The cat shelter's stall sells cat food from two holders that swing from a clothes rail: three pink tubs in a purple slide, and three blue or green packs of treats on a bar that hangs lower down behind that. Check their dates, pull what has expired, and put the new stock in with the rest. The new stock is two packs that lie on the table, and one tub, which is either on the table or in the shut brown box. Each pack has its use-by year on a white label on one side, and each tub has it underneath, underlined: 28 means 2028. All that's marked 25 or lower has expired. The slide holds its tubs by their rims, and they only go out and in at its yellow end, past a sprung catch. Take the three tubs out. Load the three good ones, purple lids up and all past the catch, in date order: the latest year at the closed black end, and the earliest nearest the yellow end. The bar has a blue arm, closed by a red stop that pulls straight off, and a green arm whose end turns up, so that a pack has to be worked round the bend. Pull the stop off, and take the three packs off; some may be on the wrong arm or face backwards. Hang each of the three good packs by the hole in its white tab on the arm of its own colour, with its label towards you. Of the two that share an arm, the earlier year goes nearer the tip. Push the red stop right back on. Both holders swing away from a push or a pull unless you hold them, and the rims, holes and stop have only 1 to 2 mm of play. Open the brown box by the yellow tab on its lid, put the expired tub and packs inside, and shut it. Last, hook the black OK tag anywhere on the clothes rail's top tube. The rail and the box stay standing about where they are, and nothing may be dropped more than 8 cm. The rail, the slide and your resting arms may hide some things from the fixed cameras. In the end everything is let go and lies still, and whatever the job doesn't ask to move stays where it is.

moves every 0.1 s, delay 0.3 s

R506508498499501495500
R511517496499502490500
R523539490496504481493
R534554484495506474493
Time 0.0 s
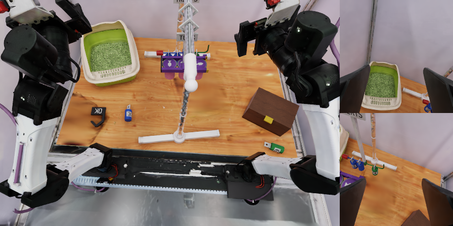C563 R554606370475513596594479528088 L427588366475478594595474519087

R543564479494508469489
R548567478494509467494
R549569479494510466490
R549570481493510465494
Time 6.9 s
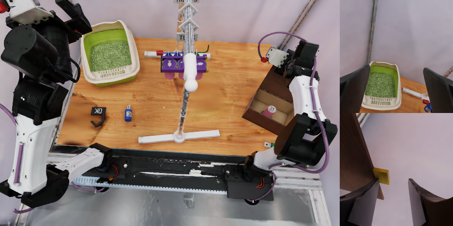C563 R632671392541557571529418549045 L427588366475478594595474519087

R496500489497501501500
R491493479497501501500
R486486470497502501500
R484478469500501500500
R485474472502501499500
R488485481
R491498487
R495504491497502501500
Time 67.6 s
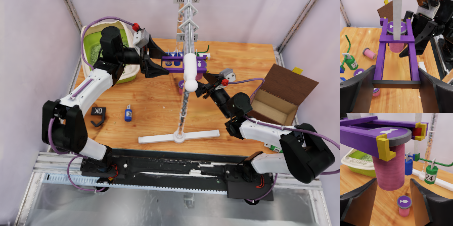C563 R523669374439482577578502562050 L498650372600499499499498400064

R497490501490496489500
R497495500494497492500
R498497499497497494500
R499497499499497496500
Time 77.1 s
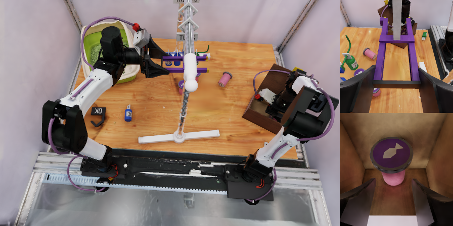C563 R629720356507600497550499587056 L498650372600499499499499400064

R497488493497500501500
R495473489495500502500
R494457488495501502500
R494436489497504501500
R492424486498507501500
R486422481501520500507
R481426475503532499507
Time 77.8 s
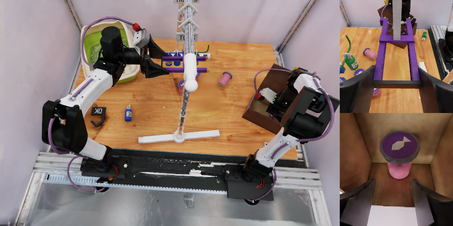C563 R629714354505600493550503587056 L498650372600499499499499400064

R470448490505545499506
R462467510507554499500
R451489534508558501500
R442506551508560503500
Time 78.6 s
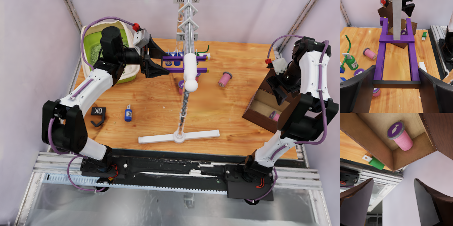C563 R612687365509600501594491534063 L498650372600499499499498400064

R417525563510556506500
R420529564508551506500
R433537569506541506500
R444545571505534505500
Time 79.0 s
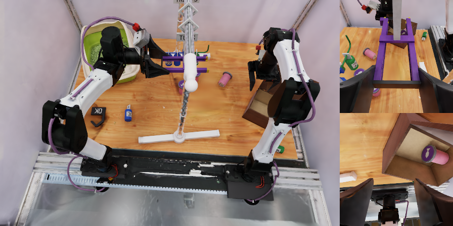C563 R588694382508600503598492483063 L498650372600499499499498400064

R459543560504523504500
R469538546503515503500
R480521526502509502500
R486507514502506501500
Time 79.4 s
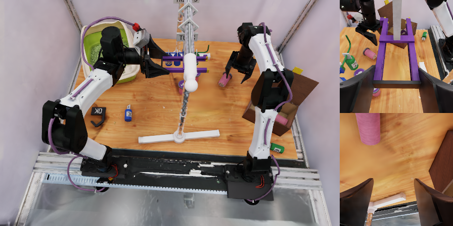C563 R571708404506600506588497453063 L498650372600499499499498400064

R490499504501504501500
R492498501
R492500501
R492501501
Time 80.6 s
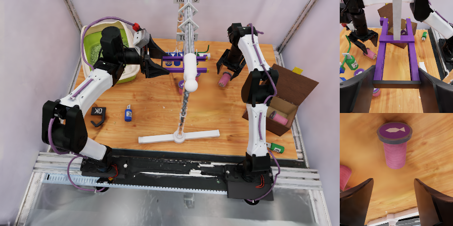C563 R565713410505600507584500446063 L498650372600499499499498400064

hold
R501505506503500500500
R500511511505501500500
R501524509504501500500
R501534506504502500500
R502533503503502500500
R503524504504502500500
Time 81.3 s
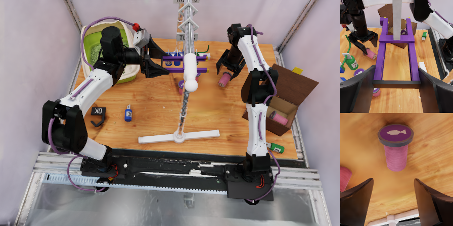C563 R565716411505600508584500446063 L498650372600499499499498400064

R502507508506501500500
R503502506505501500500
R503498503504501500500
R503497501
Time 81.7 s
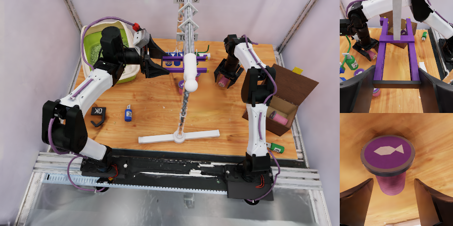C563 R565729409505600504584498445063 L498650372600499499499498400064

R503495501
R503492502503501500500
R503492502
R503492501
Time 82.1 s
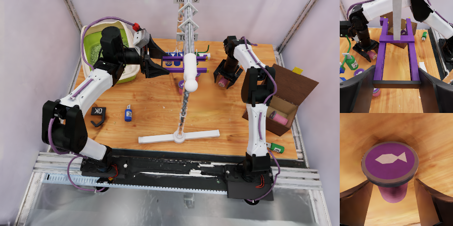C563 R565730410505600505584498445063 L498650372600499499499498400064

R502492501
R501492501
R501492503
R500495503
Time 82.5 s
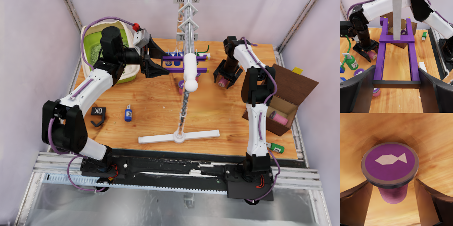C563 R565730409505600505584498445063 L498650372600499499499498400064

R501499501
hold
R501502499
R500502499
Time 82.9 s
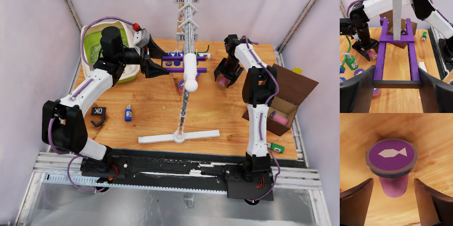C563 R565728410505600508584500445063 L498650372600499500499498400064

R501502499
hold
R501502499
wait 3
R501502499499500500461
R500502499499500500461
R500501500500500500472
R500501500500500500486
R500501500500500500486
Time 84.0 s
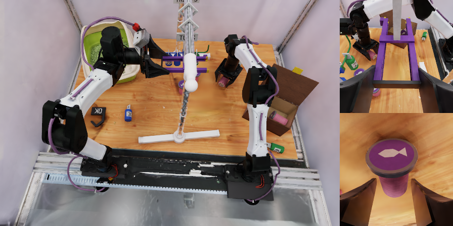C563 R565728410505600507583500445039 L498650372600499500499498400064

R500501500500500500486
R499495499499499500490
R498489498499498501490
R492473506506494506490
R486457516513491511490
R478440525525484517490
R472424531535479522490
R471418526541475523490
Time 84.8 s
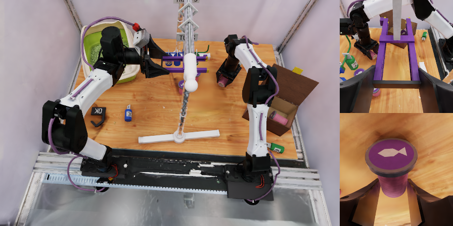C563 R565727410503600507584501446039 L498650372600499500499498400064

R471417524543472523490
R472421516544470520490
R472423511545468518490
R473425500547467515490
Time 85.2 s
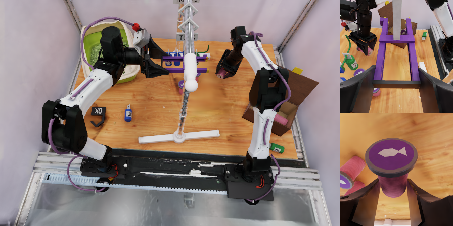C563 R560710412486594530589526462039 L498650372600499500500498400064

R474421495550467514490
R476419486553466511490
R477417481555466509490
R478420472556466505490
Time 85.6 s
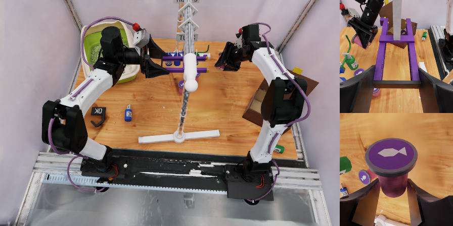C563 R554692409459573555587549500039 L498650372600499500500498400064

R478424465557466503490
R480432455558467500490
R482439449558468499490
R484450447554472497490
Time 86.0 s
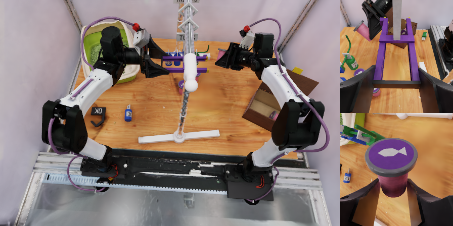C563 R549675398439543567578545543039 L498650372600499500500498400064

R485458448550475496490
R482470462538482496490
R480480476527488497490
R479487489517492498490
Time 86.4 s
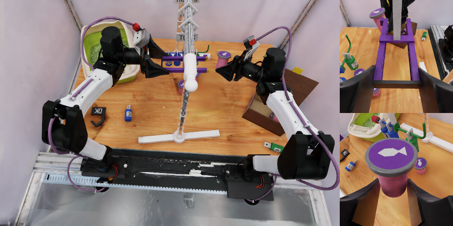C563 R546665381424515563564519574039 L498650372600499500500498400064

R478493494510493499490
R485494498507495499490
R492493501507497499490
R496493502507498499490
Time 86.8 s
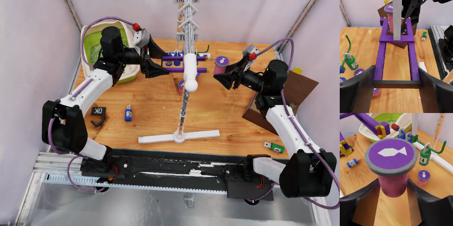C563 R542662375419506558558506581039 L498650372600499500500498400064

R497493503507499499490
R497493502507498499490
R497493502507498499490
R496494502506498499490
R497496501504498499490
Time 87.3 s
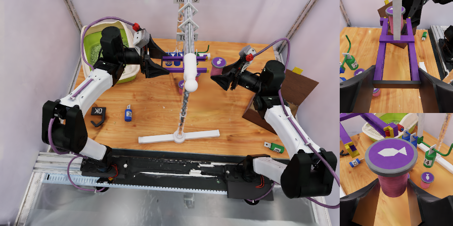C563 R540662374418506557557505582039 L498650372600499500500498400064

R498498501
hold
hold
hold
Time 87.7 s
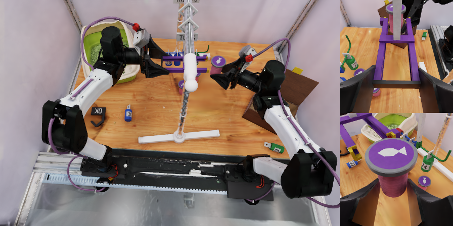C563 R539660375417504556556500583039 L498650372600499500500498400064

R500498500
R500498500
R499497500501500501490
R498496500
R494498499502501501490
R491500498
R488502497
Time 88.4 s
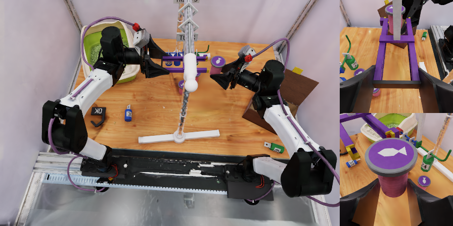C563 R539661375417504556556499583039 L498650372600499500500498400064

R489504499
R492505500499503501490
R494507500498503501490
R497507501498503501490
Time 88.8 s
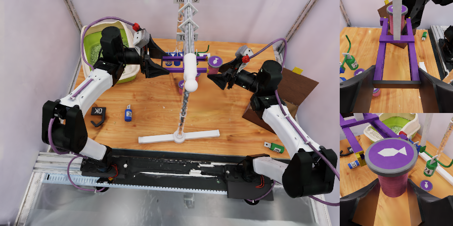C563 R535659374416502554553497584039 L498650372600499500500498400064

R499508501498503501490
R500510501497503501490
R500513501497503501490
R500516501497503501490
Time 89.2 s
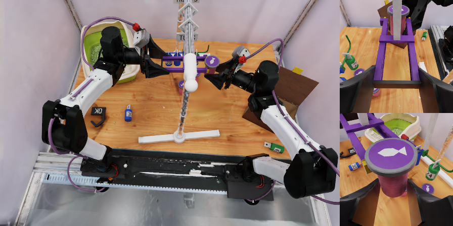C563 R533658374415501553553496585039 L498650372600499500500498400064

R500518501496502500490
R500518501496502500490
R500516501496502500490
R500515500495502500490
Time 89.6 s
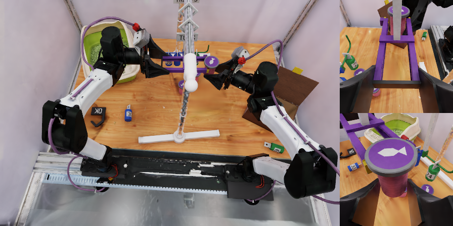C563 R532660374416500553553495584039 L498650372600499500500498400064

R500515499495502500490
R501516499495502500490
R501516499495502500490
R501516500495502500490
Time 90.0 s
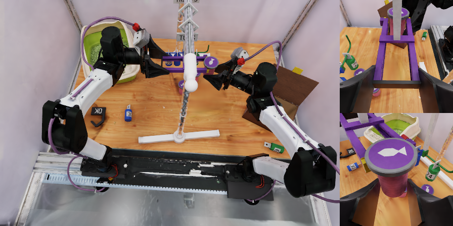C563 R532660374415500553553495584039 L498650372600499500500498400064

R501515499494502500490
R501515499493502500490
R501515499493501499490
R501514499494501499490
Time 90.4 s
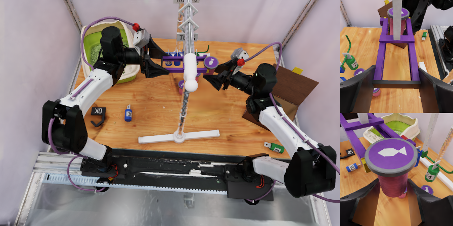C563 R532660374416498554554494584039 L498650373600499500500498400064

R501514499494501498490
R501514499495500498490
R501513499495500498490
R501512499496500498490
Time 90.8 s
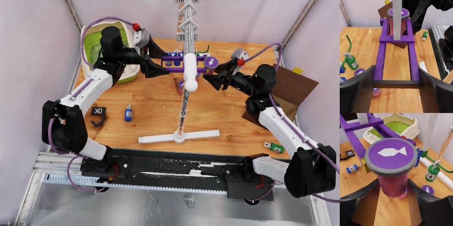C563 R532660374417498555555495583039 L498650373600499500500499400064

R501512499496500498490
R501511499496500498490
R501511499496500498490
R501512499496500498490
R501511499496500498490
R501512499496499498490
R500512499496499498490
R500511499496499498490
R500511499496499498490
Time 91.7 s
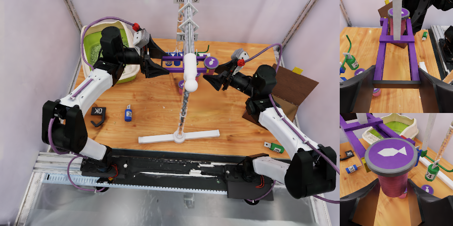C563 R532660374417498556556495583039 L498650373600499500500499400064

R501510499496499499490
R502509498497499499490
R505506498
R507503498499498500490
R509502498
R511499499500499500490
R508497499
R505488500505499501490
R504490500503499500490
R502484501504498501490
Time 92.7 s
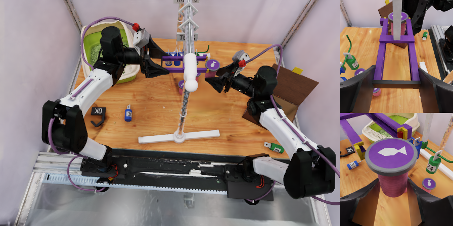C563 R535664374417502556556499583039 L498650373600499500500499400064

R500472504509498502490
R500466506511498502490
R500461506514498503490
R499458507516498503490
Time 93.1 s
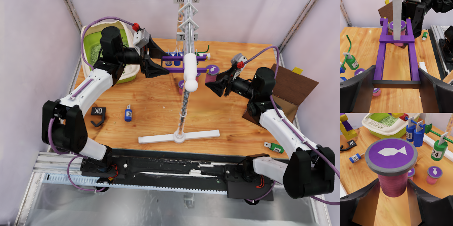C563 R536672372418511556557509582039 L498650373600499500500499400064

R499454508518498503490
R499454508518498503490
R499454508518498503490
R499459507517498503490
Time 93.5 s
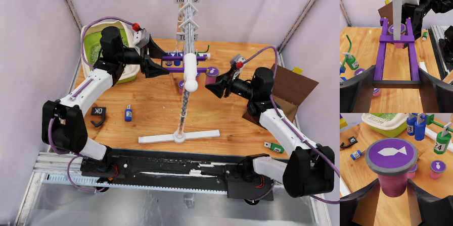C563 R536674372418513555557512581039 L498650373600499500500499400064

R499469504514499502490
R499480502510499502490
R500487501507500501490
R500491501505500501490
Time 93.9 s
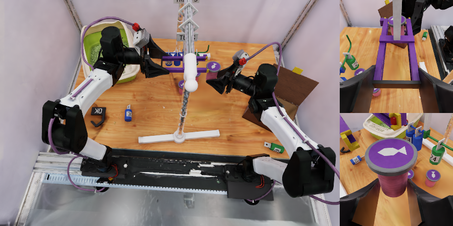C563 R536666374417507555555505583039 L498650373600499500500499400064

R500495501
R500498500
R501500500
hold
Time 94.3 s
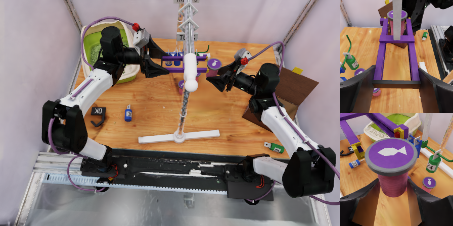C563 R536662374416502555555500584039 L498650373600499500500499400064

R500502500
R500503500
R500503501
R500503500
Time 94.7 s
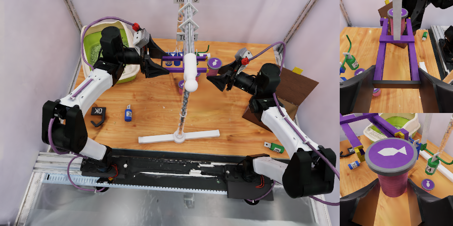C563 R536662374416501555555499584039 L498650373600499500500499400064

R500503500
R500503500
R500503500
R500502501499501500490
R499501502
R496500502500502500490
R493499503
R492498503501502501490
R491498501
R493499501
R495499502
R496500502
